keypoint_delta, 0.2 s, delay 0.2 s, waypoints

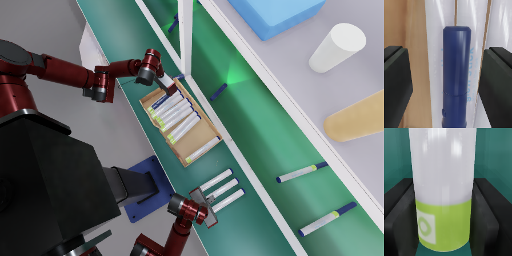R 71 920 -76, 11 99 7, 50 0 -86, 25. L -120 849 464, 5 100 5, 69 0 -72, 39. Camera 940, 2 96 29, 100 -2 0

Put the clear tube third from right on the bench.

R500501500493499511507499487 L500500500497500504503500497
